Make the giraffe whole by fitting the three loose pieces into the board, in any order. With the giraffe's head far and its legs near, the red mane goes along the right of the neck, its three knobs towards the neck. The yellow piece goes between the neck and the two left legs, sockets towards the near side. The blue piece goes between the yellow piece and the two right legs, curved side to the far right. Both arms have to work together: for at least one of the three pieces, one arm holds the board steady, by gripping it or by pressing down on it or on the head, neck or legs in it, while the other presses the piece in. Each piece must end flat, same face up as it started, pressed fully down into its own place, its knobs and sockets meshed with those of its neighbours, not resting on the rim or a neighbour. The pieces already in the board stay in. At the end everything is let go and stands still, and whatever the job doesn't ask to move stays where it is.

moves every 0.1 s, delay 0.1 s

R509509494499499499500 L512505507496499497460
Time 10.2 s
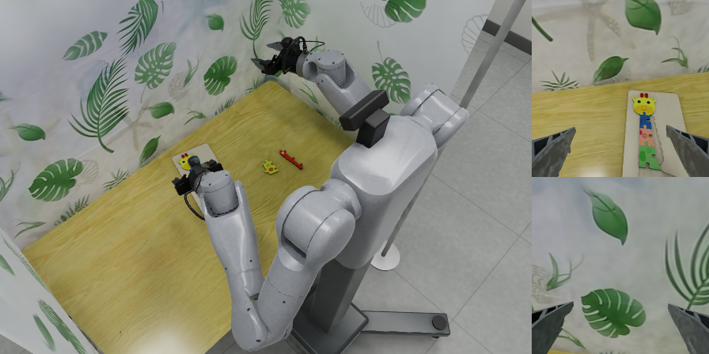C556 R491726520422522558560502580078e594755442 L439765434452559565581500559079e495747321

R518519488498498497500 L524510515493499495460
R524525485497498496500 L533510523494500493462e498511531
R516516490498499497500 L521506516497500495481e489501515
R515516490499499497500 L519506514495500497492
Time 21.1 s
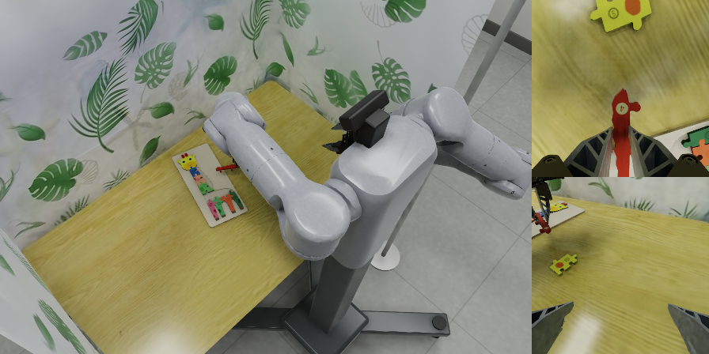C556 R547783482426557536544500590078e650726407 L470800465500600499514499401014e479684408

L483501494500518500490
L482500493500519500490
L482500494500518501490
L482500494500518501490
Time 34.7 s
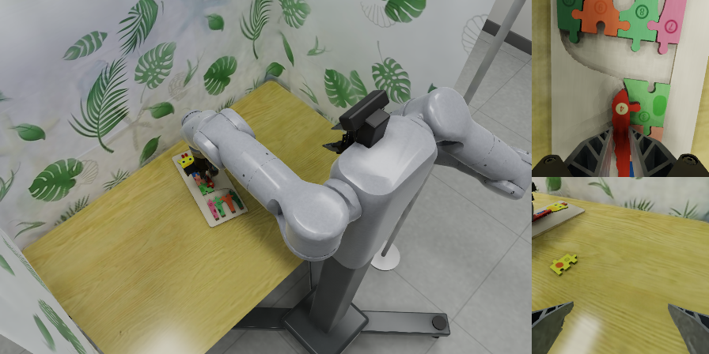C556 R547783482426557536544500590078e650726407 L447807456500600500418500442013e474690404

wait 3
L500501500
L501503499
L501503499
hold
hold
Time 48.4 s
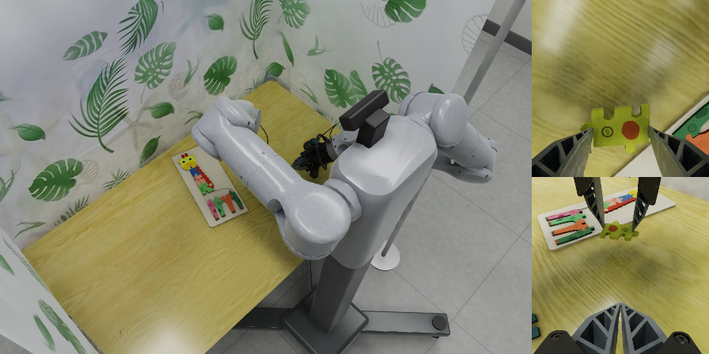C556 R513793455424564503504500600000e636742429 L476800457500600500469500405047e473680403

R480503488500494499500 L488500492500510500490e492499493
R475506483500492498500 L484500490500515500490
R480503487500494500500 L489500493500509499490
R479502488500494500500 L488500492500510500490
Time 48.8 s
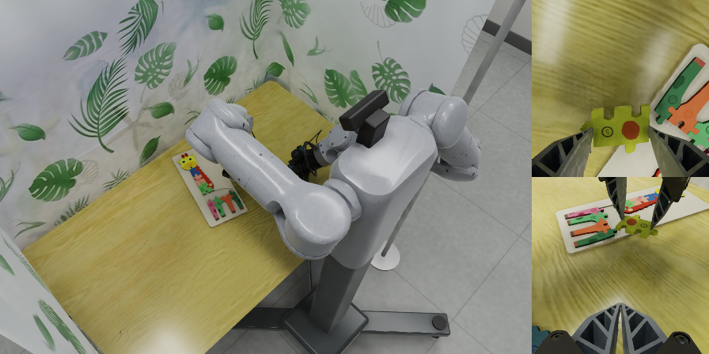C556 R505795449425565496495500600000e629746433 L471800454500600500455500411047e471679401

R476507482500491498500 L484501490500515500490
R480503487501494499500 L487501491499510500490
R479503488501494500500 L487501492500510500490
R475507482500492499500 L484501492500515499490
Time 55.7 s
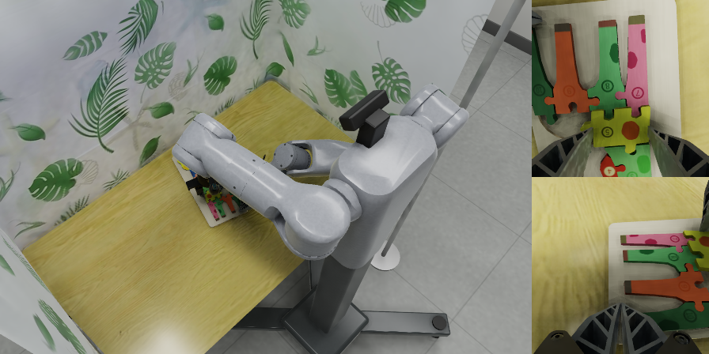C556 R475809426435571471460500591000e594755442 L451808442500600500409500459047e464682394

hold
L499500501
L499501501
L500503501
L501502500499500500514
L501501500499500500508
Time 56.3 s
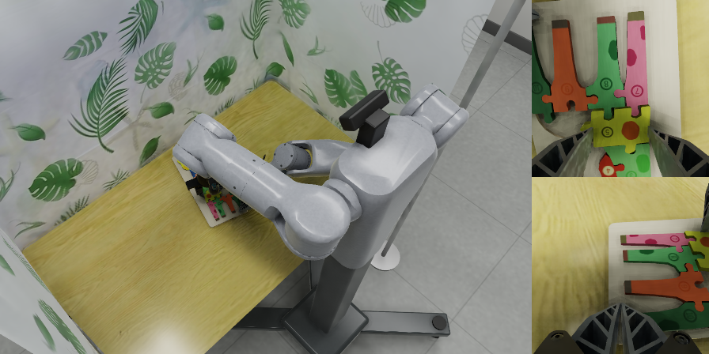C556 R475809426435571471460500591000e594755442 L451809442500600500409500459049e464683394

hold
hold
hold
hold
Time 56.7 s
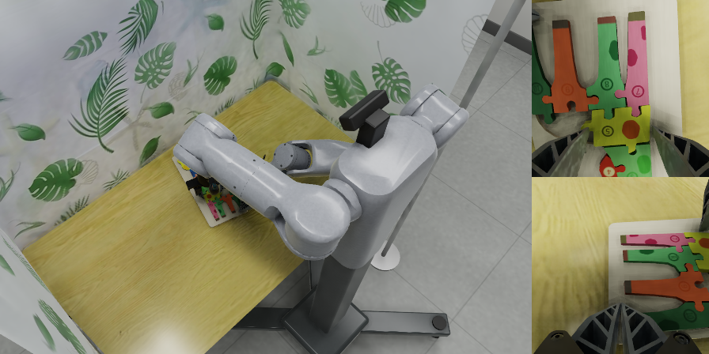C556 R475809426435571471460500591000e594755442 L451809442500600499409500459054e464683394

hold
L500495500
L500491500
L501492498501500500462
L502496495501500500462
L503499494500500500476
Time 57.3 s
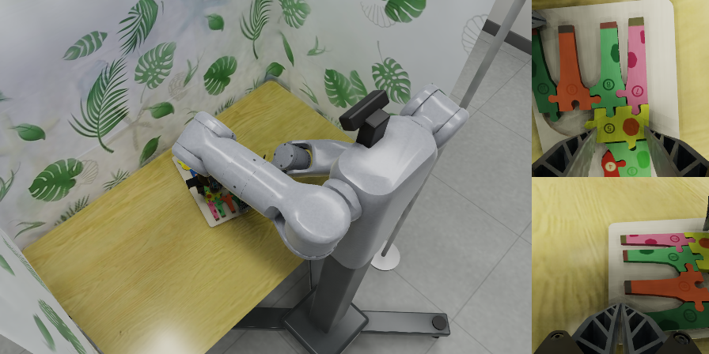C556 R475809426435571471460500591000e594755442 L452807441500600500409500459022e464681394

L501501496500500500494
L500503499
L499504499
L499504499
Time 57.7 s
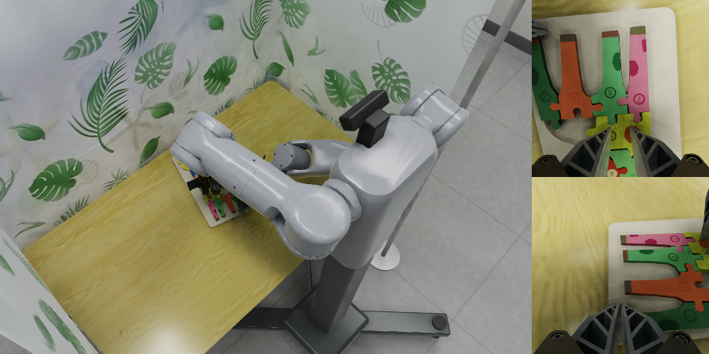C556 R475809426435571471460500591000e594755442 L452807440500600500409500459016e464681393

L499503499
L499503499
hold
hold
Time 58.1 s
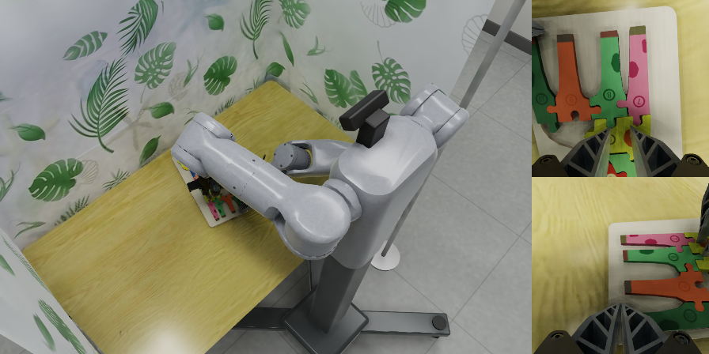C556 R475809426435571471460500591000e594755443 L452808440500600500409500459016e464681393

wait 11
R500500500 L499500500
R499499499 L499499501
R500493500 L499493500
R501487501 L499487499
R508474512500505503500 L508478497500500500520
R513462524500510505500 L517473496500500500520
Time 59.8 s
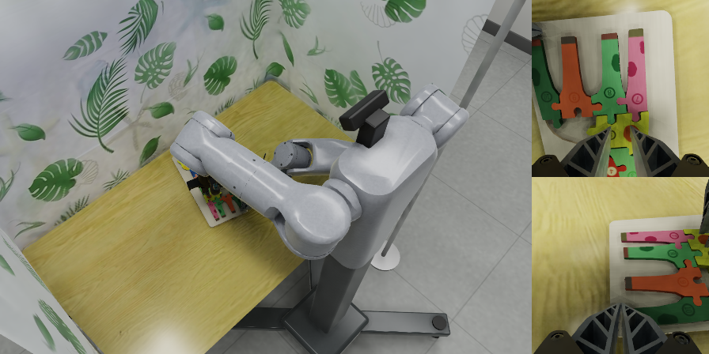C556 R477805428435571474463500593000e597754443 L453804439500600499409499459024e464677392

R518470529500511504500 L523479497501500500512
R518479528499509503500 L525487497
R518486526499508502500 L525492495
R517487528500509503500 L525494496
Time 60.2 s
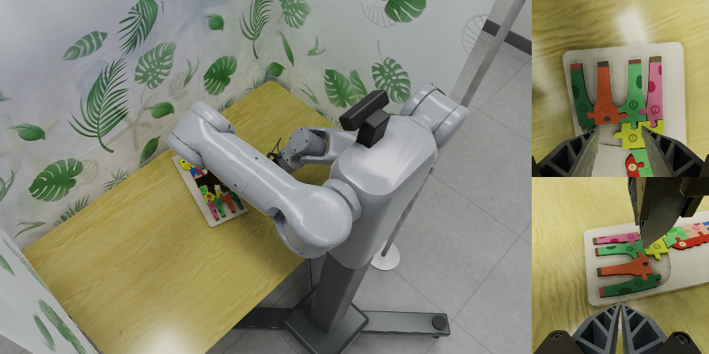C556 R483797438430569482475500597000e606753442 L461798437499600499409499459036e464671391

R518488528500509503500 L527496497
R518488527500508503500 L527497496
R518488528500508503500 L527498496
R518489529500509503500 L527498496
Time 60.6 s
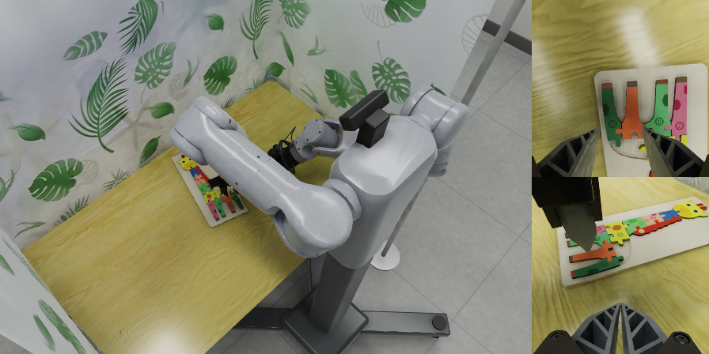C556 R492794452426567492489500599000e615751440 L472797435499600500409499458036e466668392

R517490528500509503500 L527499496e501499501
R517491528500509503500 L527499496e500500501
R518490529501509503500 L529500495
R518490528501508503500 L527500495
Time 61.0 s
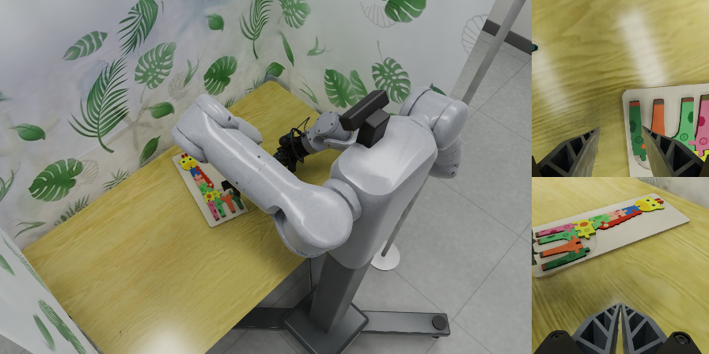C556 R500792464424565502503500600000e622749437 L482797433499600500409499458036e467667393

R518490528501508503500 L527500495
R518491530501509503500 L528501495
R517491528501509503500 L528501495
R517490528501509503500 L528501494
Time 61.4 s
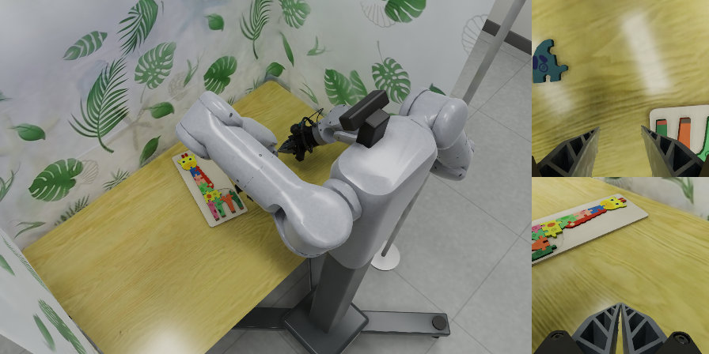C556 R508790476424564512516500599000e627747434 L492797431499600500409499458036e469668395

R517489529500509504500 L528500494
R517490528501508504500 L528500494
R517491528501508503500 L528500495
R518491528501509502500 L528500495
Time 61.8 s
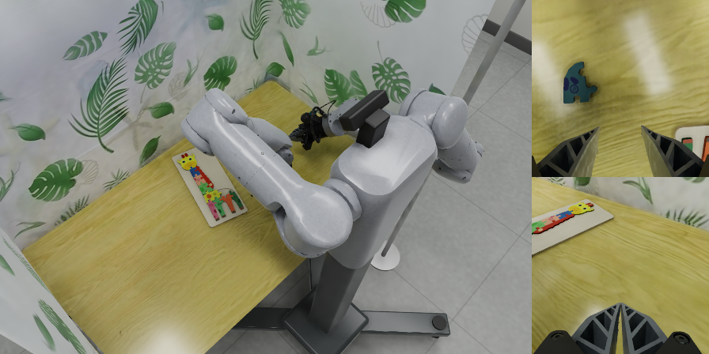C556 R516788487424561522527500596000e630745431 L502798429499600500409499458036e471668398

R516490527501509503500 L526500495
R509493516500505503500 L517500497
R506493514500504502500 L514499497
R506492514501504502500 L513499498
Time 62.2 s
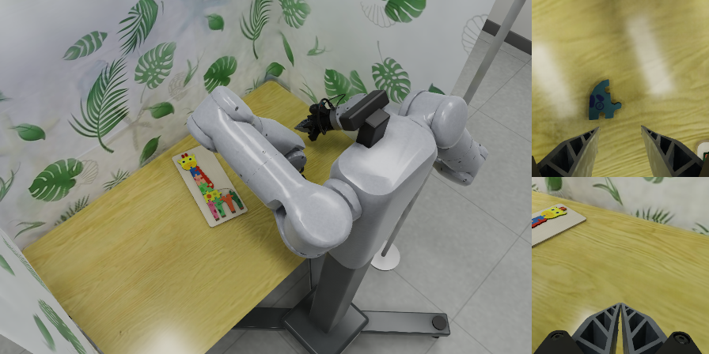C556 R521786495425560528536500593000e632745430 L509798428499600500409499459036e473670401

R506492514501504502500 L514499497
R505493510501503502500 L512499498
R503493509501503502500 L510499498
R502494507 L508499499
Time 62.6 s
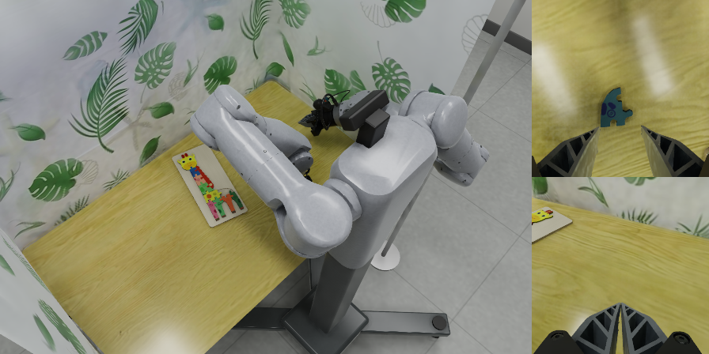C556 R524785500426559533540499592000e632745429 L513798427499600500409499459036e475670402

R501494506500502502500 L507499499
R501494506 L507499499
R501494506501502501500 L507499499e498504500
R501494506 L507499499e498504500
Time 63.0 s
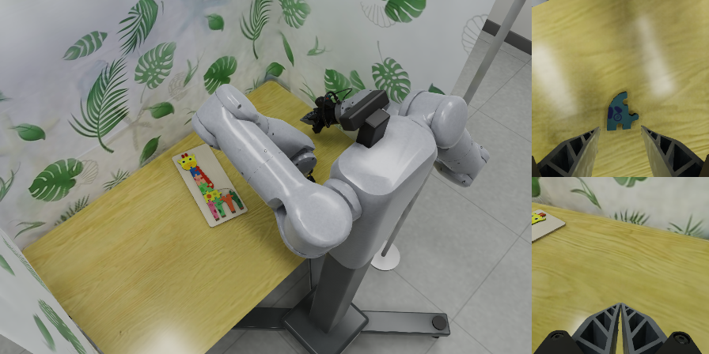C556 R526784503427559535543500590000e632745429 L515797426499600500409499459036e475671403

R499494503 L505499500
R498494501 L502499500
R497495500
R497495500
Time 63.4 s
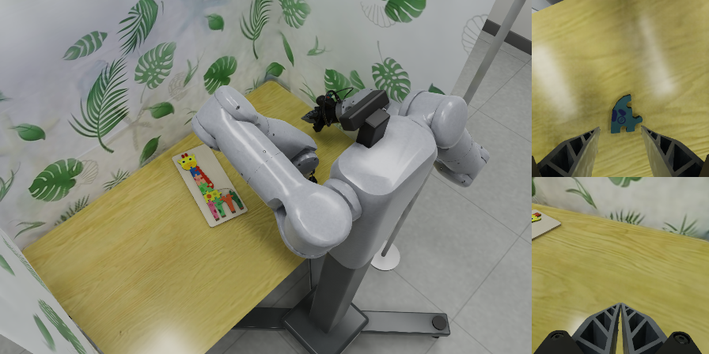C556 R526784504427558536544500590000e632745429 L516797426500600500409499459036e475671403

R497495500
R497495500
R497495500
R498496501
R498498501
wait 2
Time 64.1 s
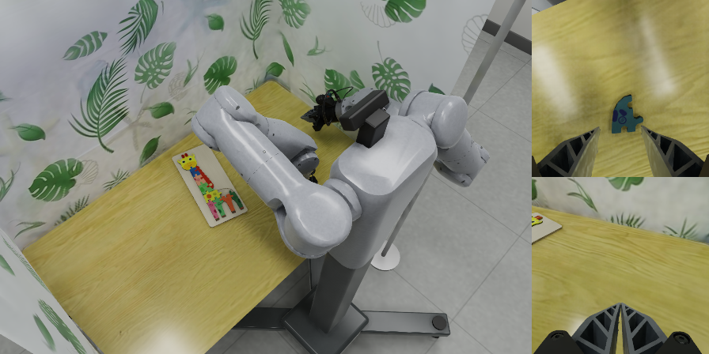C556 R526783504427558536544499590000e632745429 L517797426500600500409500459036e475672403

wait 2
L499510500
L499518499
L499521496
L499517497
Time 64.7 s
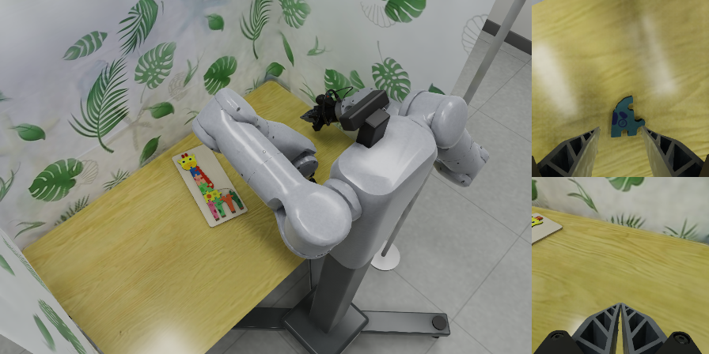C556 R526783504427558536544499590000e632745429 L516802426500600500409500459036e475675404

L499512498
L499510499
L499509499
L499509499
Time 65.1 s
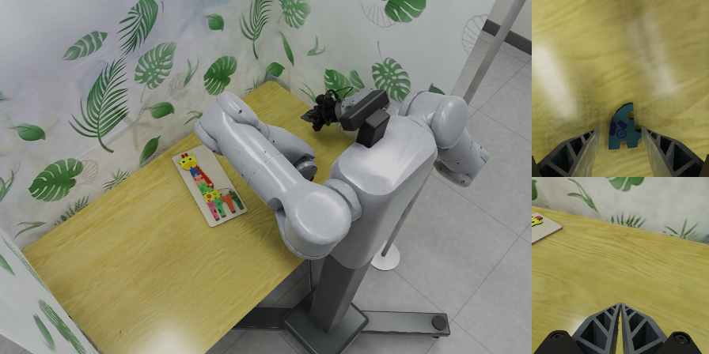C556 R526783504427558536544500590000e632745429 L516806426500600500409500459036e475678405

L500509499
L500509499
L500509499
L499506499
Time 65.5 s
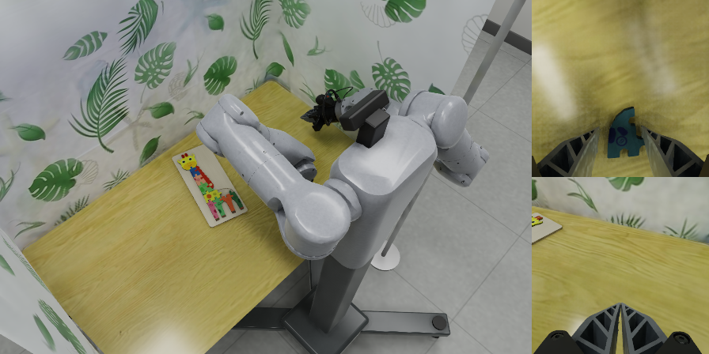C556 R526783504427558536544499590000e632745429 L516809426500600500409500459036e476680406

L499502499
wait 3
L499502500
L500502500
L500502500500500500475
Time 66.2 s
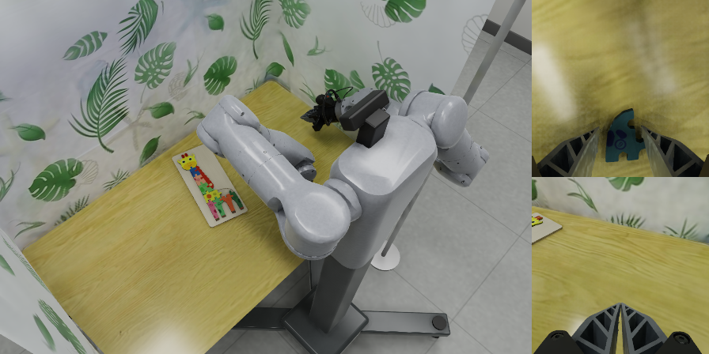C556 R526783504427558536544499590000e632745429 L516810426500600500409500459036e476681406

L500501500500500500475
L500501500500500500486
L500501500500500500490
L500501500500500500490
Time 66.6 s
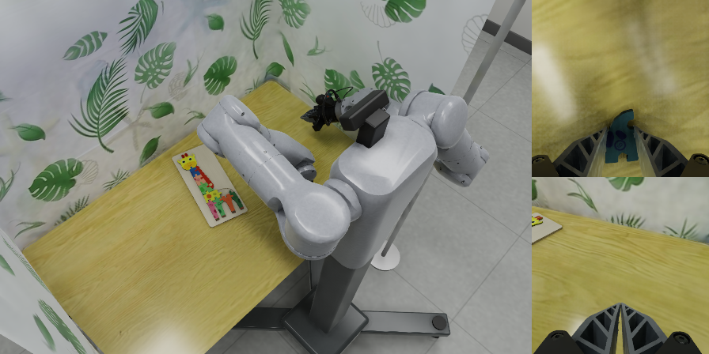C556 R526783504427558536544499590000e632745429 L516810426500600500409500459023e476681406

L500501500500500500490
L500494500
L500488500
L493483503500492500490
L487481506500484499490
L480485509501481500490
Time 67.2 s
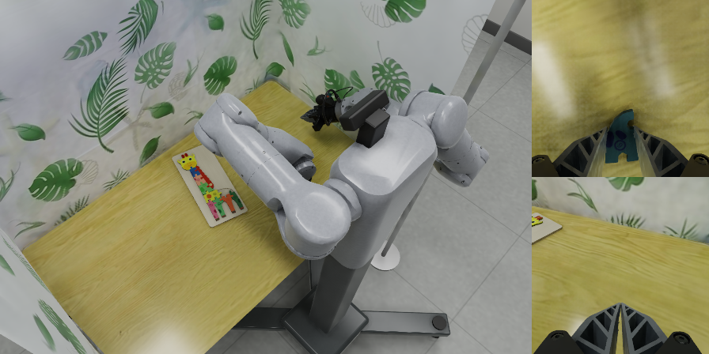C556 R526783504427558536544499590000e632745429 L514806426500600499412499452023e474678404

L478489510501481500490
L476493511500481500490
L474494513500481500490
L474495512501481500490
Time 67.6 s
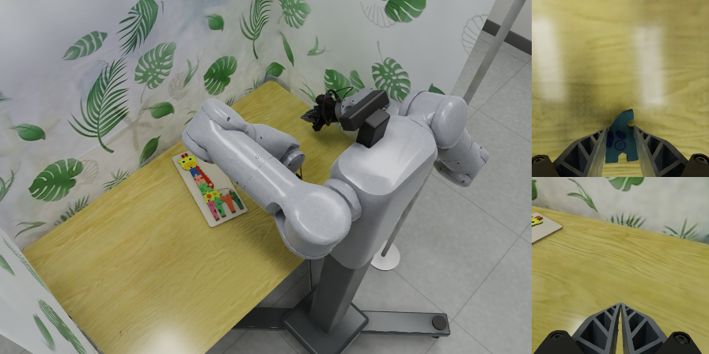C556 R526783504427558536544499590000e632745429 L504802430500600499431499428023e468677398

L475496512501481500490
L475497511501481500490
L475497511501481500490
L475498510500481500490
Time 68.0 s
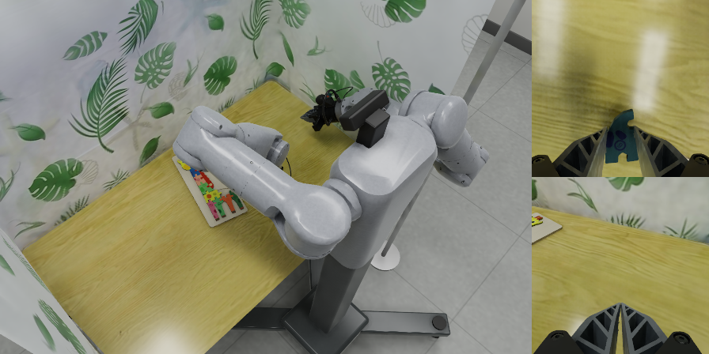C556 R526783504427558536544499590000e632745429 L495801433500600500449500414023e465677394

L476499511500481500490
L476499511500481500490
L475499511501481500490e491510489
L475500511501481500490e491511489
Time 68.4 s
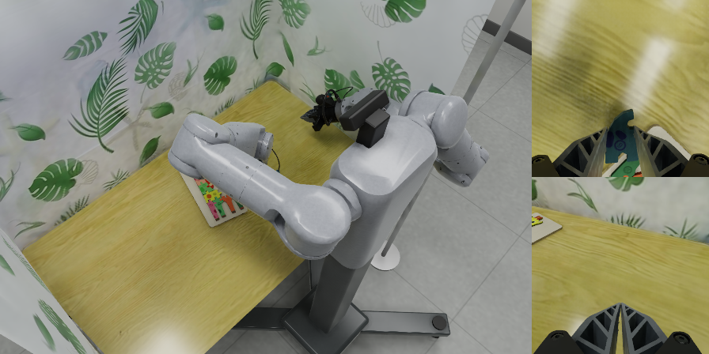C556 R526783504427558536544499590000e632745429 L483801438499600500477499403023e462680390

L476501510500480499490
L476502511500481499490
L475502511501481500490
L485501506501489500490
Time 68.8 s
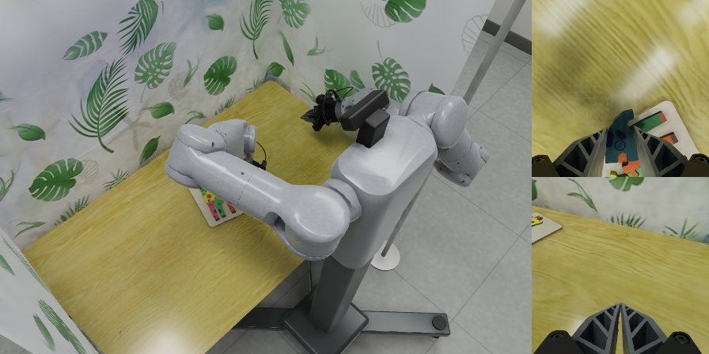C556 R526783504427558536544499590000e632745429 L475801441500600499501499400023e460683387

L488501506500491499490
L487502507500489499490
L485502507501488500490
L492501504500493500490
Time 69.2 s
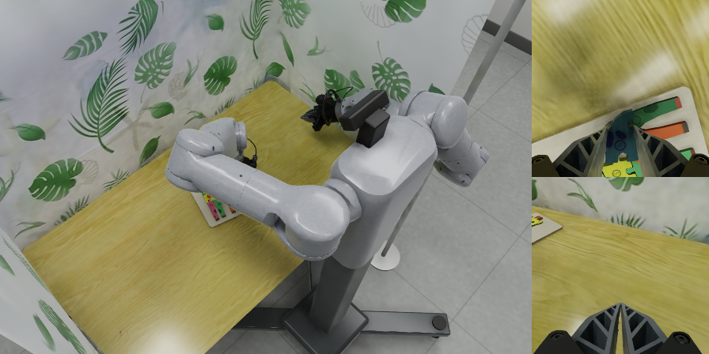C556 R526783504427558536544499590000e632745429 L468802443500600500519500402023e459686387

L494501503500494500490
L495502504500494500490
L495503504500494499490
L495503504501494499490
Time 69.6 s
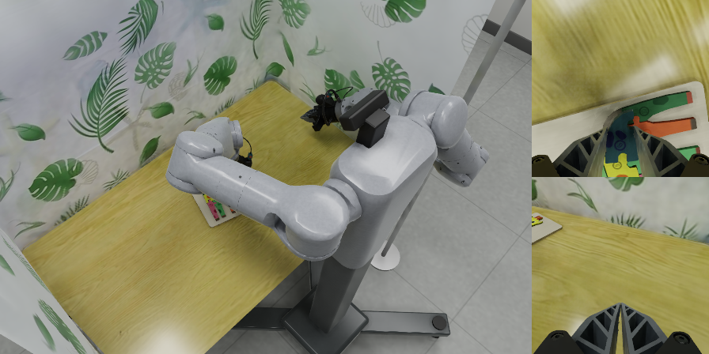C556 R526783504427558536544499590000e632745429 L465804444500600499527499404023e459688387

L495503503501495500490
L495502503500495500490
L496502503500495499490
L499500503
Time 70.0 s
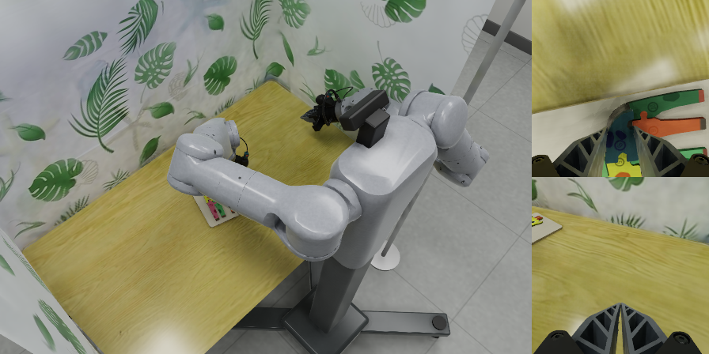C556 R526783504427558536544499590000e632745429 L463805445500600500534500406023e459690387

hold
hold
hold
hold
hold
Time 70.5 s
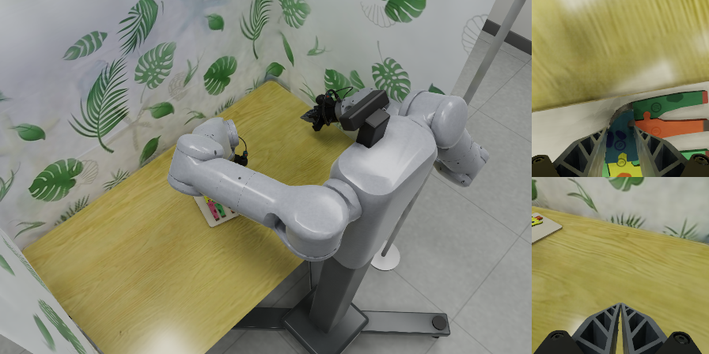C556 R526783504427558536544499590000e632745429 L463805445500600500534500406023e459690387

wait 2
L500503500
L500506500
L501505500
L501504500
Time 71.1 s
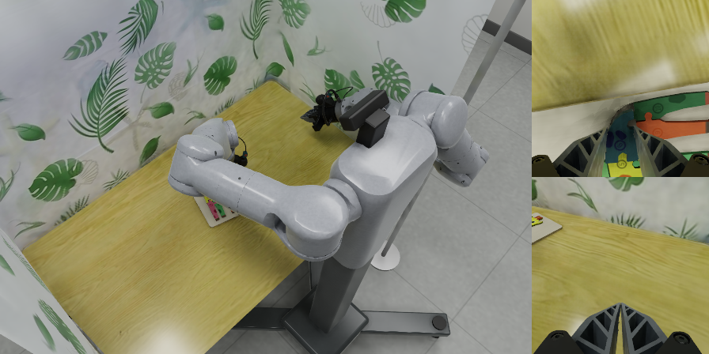C556 R526783504427558536544499590000e632745429 L463806446500600500535500406023e459691387

L501504500
L501504500
L501503500
L500503500
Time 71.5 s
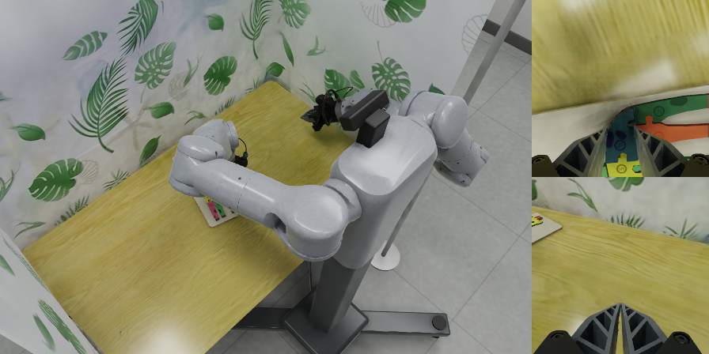C556 R526783504427558536544499590000e632745429 L463807446500600500535500406023e460692387

L500503500
L500502499
L500502499
L500502499
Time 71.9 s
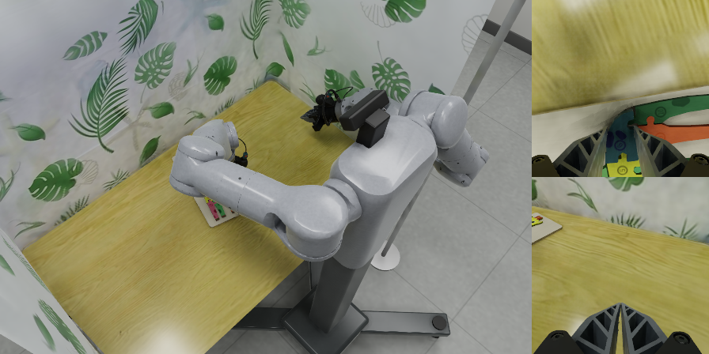C556 R526783504427558536544499590000e632745429 L463807446500600500535500406023e460692387

L501503499
L500502499
hold
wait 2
L500500500500501501514
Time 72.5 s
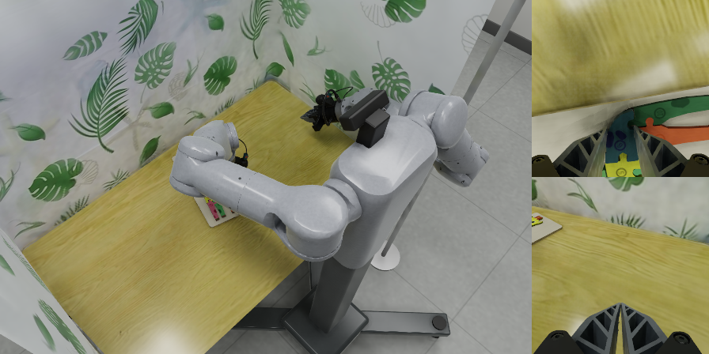C556 R526783504427558536544499590000e632745429 L463808446500600500534500406023e460692387

L500500500500501501509
L501500500500500500505
hold
hold
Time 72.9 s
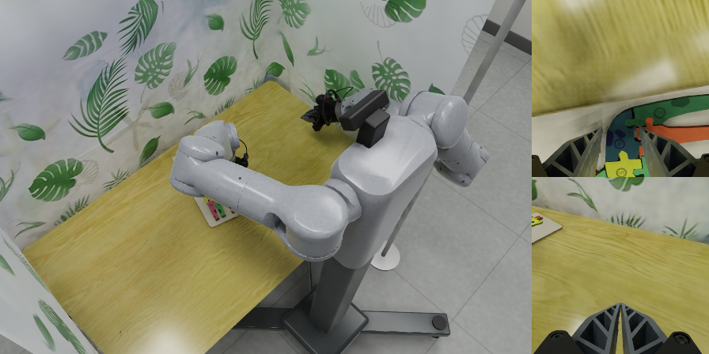C556 R526783504427558536544499590000e632745429 L463808446500600500534500406032e460692388

hold
L500497500
L500494500
L497495500500500500475
L495498499500500500475
L497502499500500500487
